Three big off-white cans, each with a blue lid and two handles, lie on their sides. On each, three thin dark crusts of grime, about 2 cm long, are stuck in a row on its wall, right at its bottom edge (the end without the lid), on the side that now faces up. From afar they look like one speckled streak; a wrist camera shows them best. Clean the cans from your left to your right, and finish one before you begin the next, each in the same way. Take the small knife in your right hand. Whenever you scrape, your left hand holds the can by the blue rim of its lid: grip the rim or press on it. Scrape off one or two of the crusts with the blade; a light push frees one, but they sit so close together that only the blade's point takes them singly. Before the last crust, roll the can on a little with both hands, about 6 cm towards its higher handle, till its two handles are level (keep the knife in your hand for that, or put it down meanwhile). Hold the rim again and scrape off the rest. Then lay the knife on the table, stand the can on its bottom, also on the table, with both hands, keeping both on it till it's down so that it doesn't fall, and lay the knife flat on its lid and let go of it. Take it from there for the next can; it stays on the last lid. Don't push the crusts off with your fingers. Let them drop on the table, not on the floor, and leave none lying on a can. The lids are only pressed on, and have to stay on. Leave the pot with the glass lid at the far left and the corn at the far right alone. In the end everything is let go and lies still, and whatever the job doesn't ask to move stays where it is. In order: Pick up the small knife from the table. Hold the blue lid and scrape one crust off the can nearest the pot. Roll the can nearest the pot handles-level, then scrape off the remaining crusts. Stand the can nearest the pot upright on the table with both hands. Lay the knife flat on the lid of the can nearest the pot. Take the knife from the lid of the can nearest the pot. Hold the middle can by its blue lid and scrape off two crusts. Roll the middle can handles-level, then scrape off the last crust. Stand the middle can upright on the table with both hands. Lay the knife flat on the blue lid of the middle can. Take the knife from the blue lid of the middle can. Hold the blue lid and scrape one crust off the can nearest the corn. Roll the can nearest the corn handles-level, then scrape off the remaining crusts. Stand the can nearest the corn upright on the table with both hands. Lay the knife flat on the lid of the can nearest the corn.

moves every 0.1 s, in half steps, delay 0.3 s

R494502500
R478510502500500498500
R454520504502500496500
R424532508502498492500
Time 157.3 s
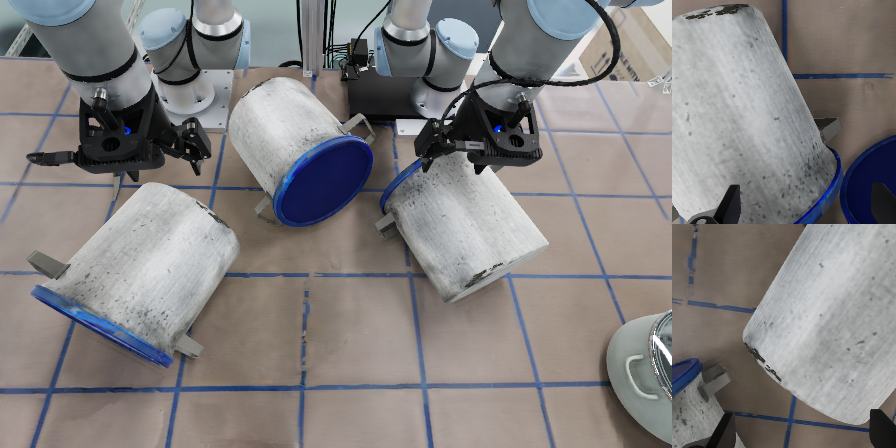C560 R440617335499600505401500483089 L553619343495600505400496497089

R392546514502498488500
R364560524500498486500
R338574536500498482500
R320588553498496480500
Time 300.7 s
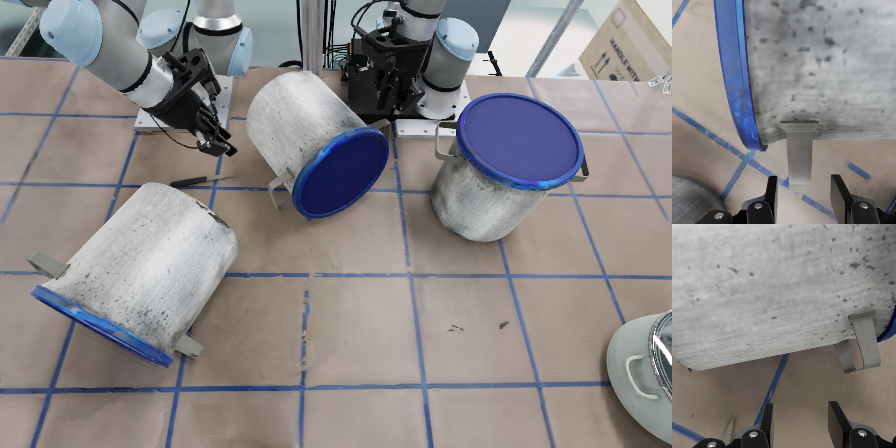C560 R454640374544588519540500408040 L535643403489598486444506583040

hold
R522508482498494504500
R574532446492480508500
R634560416484468512500
R656570412482464512500
R632558430486472508500
R592540456490482506500
R554524476494490502500
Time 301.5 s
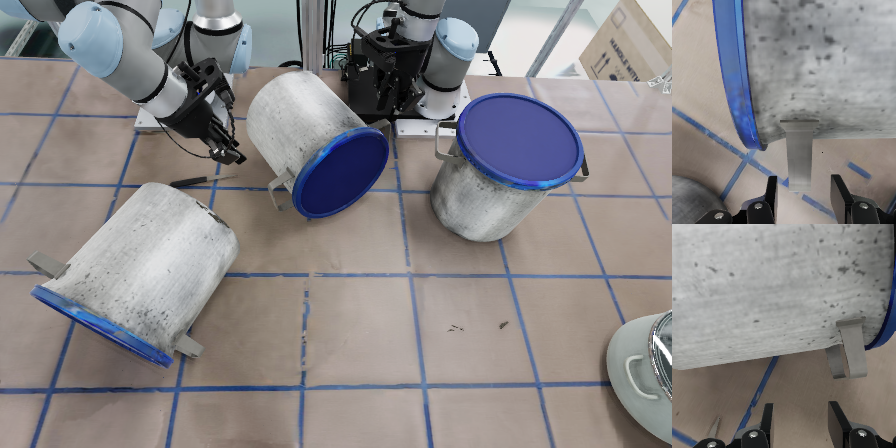C560 R460643369540589519546498411040 L535644403489598486444506583040

R528512488
R512506494
R506504498
hold
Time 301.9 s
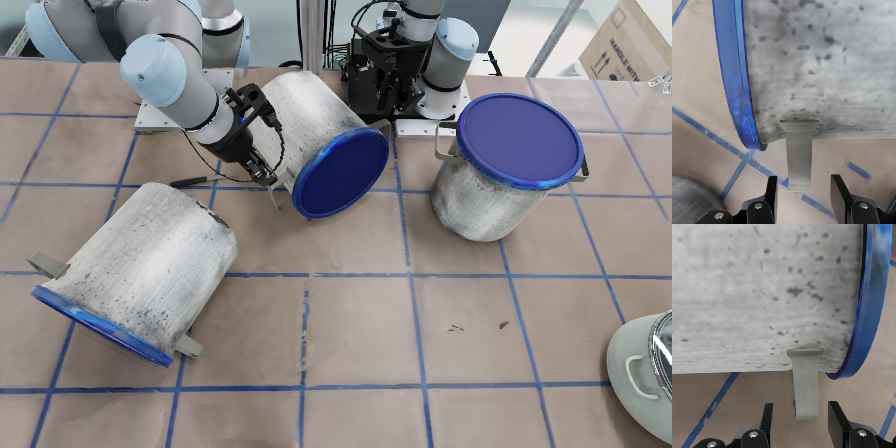C560 R473649362536591518554496416040 L535644403489598486444505583040

hold
hold
hold
hold
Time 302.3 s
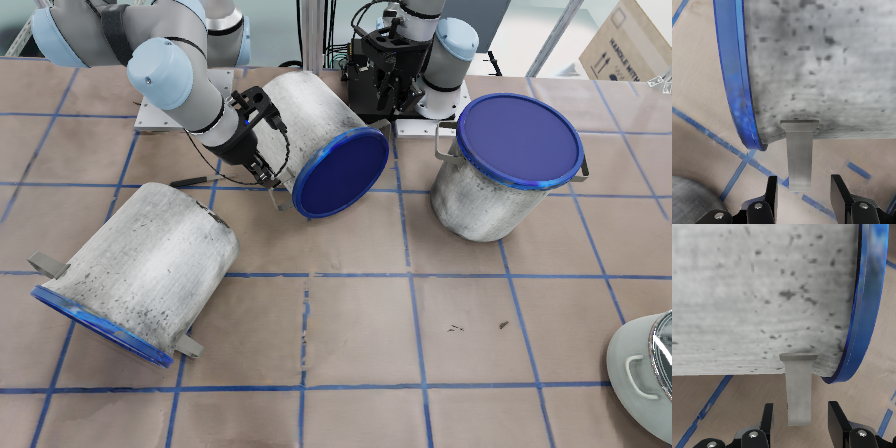C560 R475650361536592518555495417040 L535644403489598486444505583040

R500502502 L498504500
R502506502 L498508498
R504514504502500498500 L496516496
R508520504 L496524496500500502500
R508518502 L496522498
R508522502 L496524498
R510522504502500498500 L496526498498500502500
R510520504 L498522498
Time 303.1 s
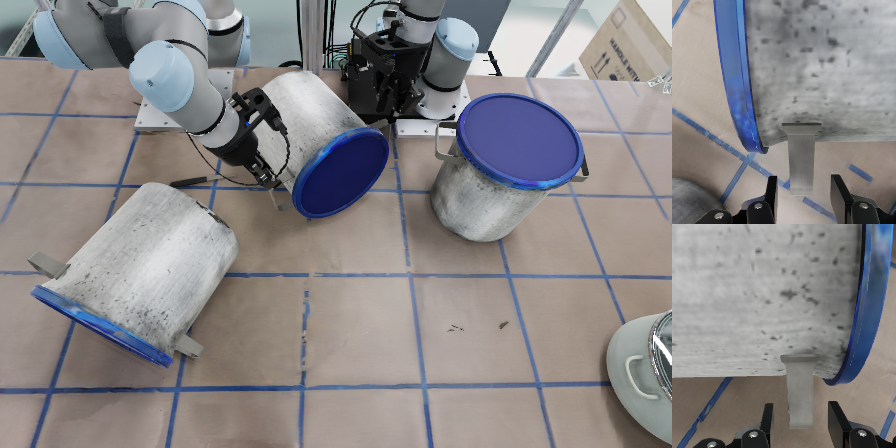C560 R475651362536591519555495417040 L535645402489598486444506583040

R510520504 L496524496
R510520504502500498500 L496524496498502502500
R508520502 L496524496
R508516502 L498520498
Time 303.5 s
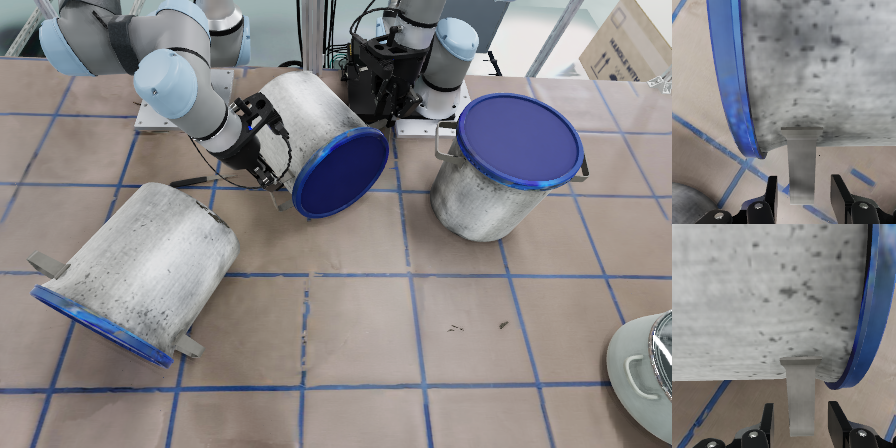C560 R476653362537591519555495417040 L534647402488598485444506583040

R506516502502500498500 L498518498
R506514502 L498516500
R506514502 L498516500
R506514502 L498516500500500502500
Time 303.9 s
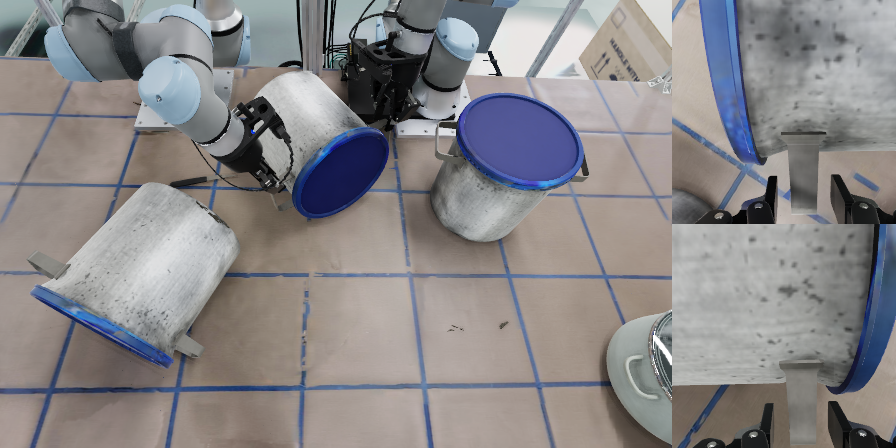C560 R477655363538591520555496416040 L534650401487598484444506583040

R506512502502500498500 L498516500
R506512502 L498514500
R506510502 L498514498
R506510500 L498512498
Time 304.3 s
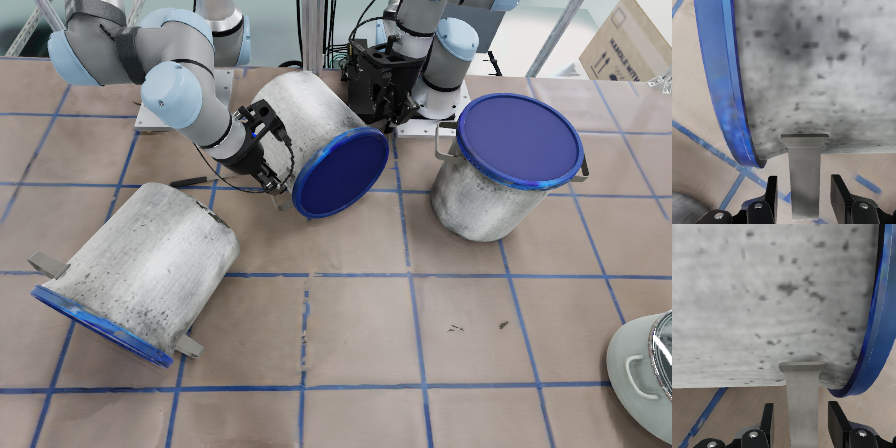C560 R477657363538590520555496416040 L534651401487598484445506583040

R504510500 L498512498
R504510500 L498512500
R504510502 L498512500
R504508502500498498500 L498510500500500502500
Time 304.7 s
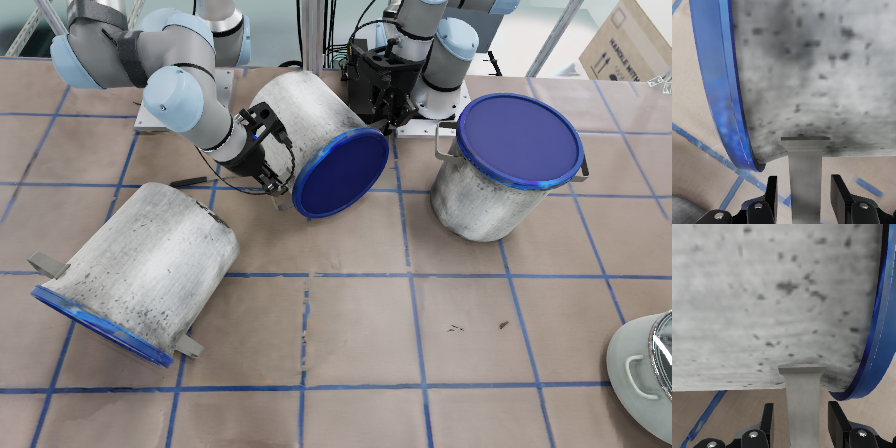C560 R478658363539590521555496416040 L533653401486598484445506583040

R504508502 L498510500
R506508502 L498510502
R504508500 L498510500
R504508500 L500510500
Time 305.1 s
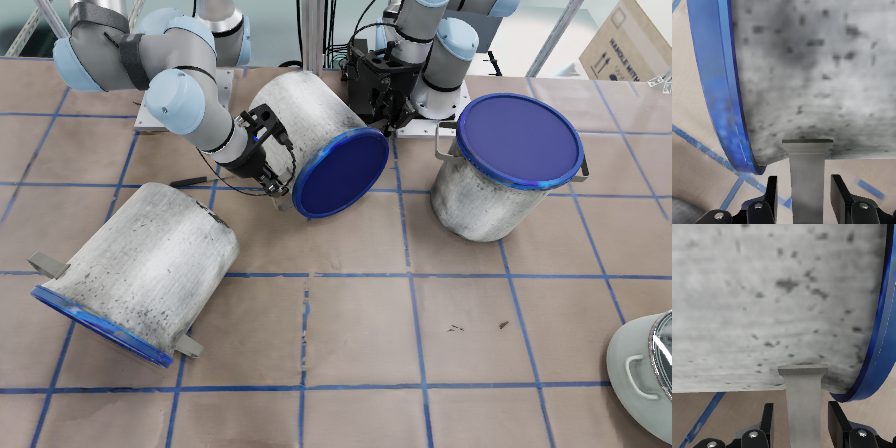C560 R478659363539590521555496416040 L533654400486598484444506583040

R504508500 L500510500
R504506500 L500508500
R504506500 L500506502
R504504500 L500504502
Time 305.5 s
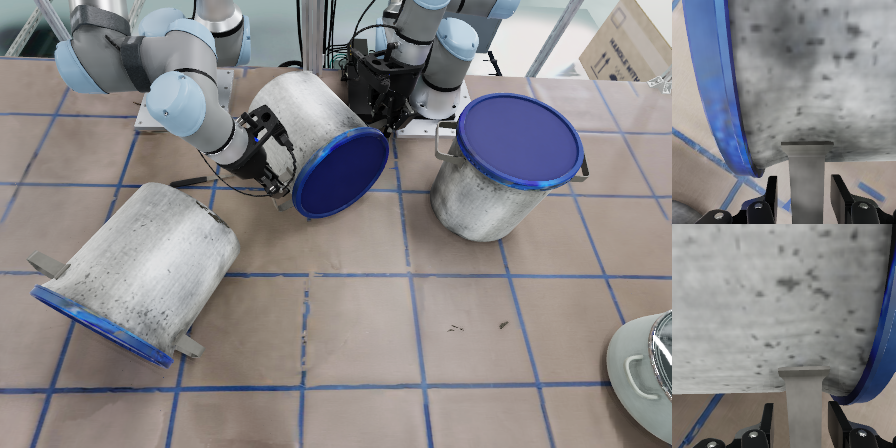C560 R479660364539589521555496417040 L533655400486598484444505583040

hold
hold
hold
hold
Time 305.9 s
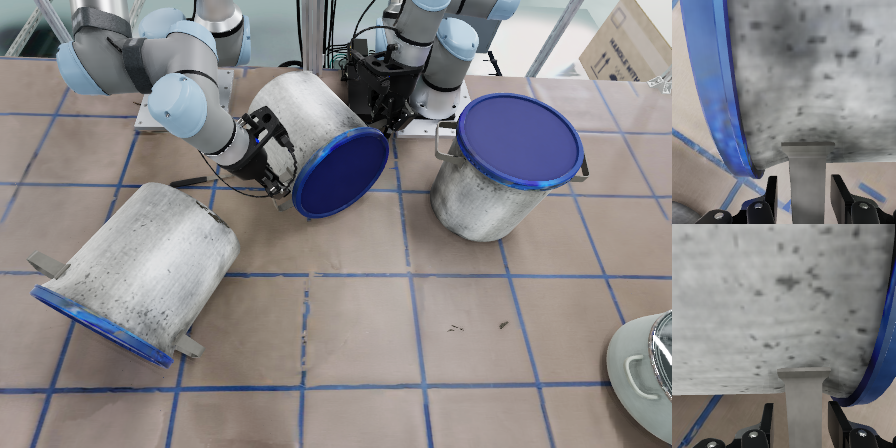C560 R479661364539589521555496417040 L533655400486598484444505583040

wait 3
R498498500500500498460 L500500500498502500460
R498498500500500498460 L500500500498502500460
R498498500500500498460 L500500500500500500460
L500500500
R500494500500500500476 L500496498500500500469
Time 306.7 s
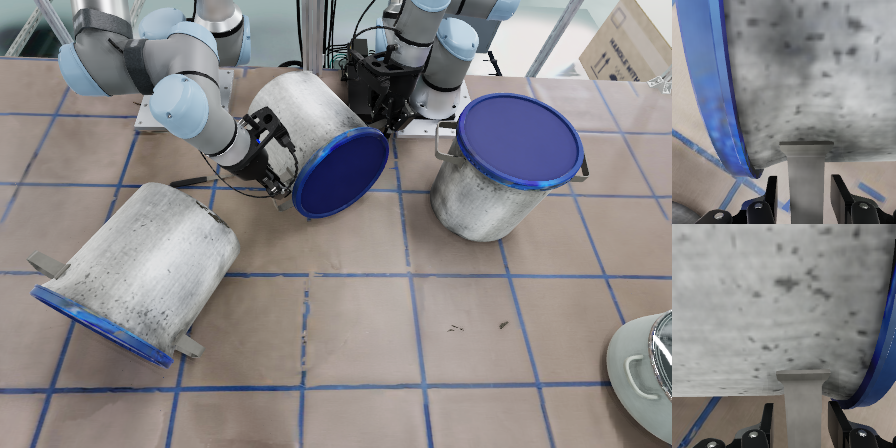C560 R479661364540589521555495417040 L533656400486598484445505583040

R500492498498500500477 L500492498498500500480
R502470486492500496477 L500472488490500496480
R502448474484500492477 L500452478484500492480
R504426460474500486490 L502430464472500486490
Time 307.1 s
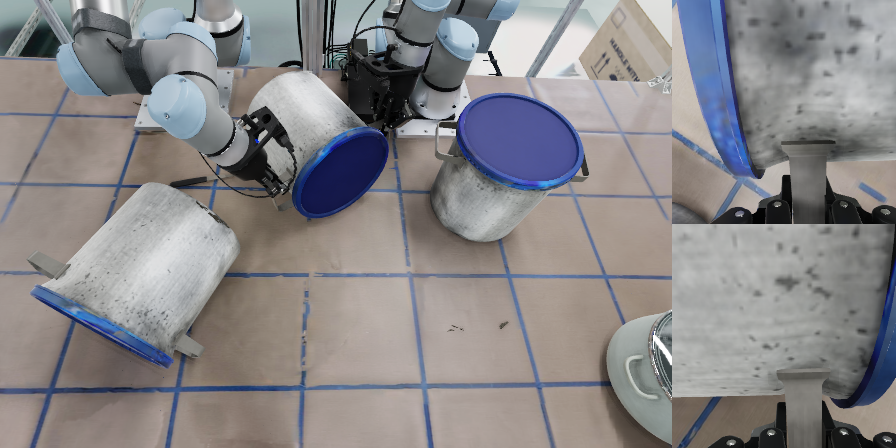C560 R479661364540589521555495417023 L533656400485598484445506583021

R506410448466502480490 L502416454466500480490
R506406442460502478490 L502414448460500478490
R506406438456502476490 L502414444456500476490
R506412438454502476490 L502420442456500476490
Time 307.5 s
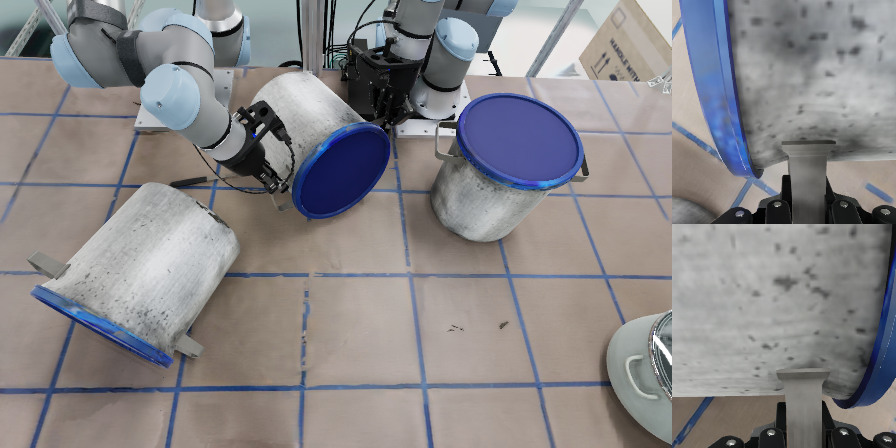C560 R479656362543589517555489417023 L533651398488597478445512583021

R506418436454500474490 L502426440454500476490
R506428438454500474490 L502434440454500474490
R506434438454500474490 L502442440454500474490
R504446442458502476490 L502452444456500476490
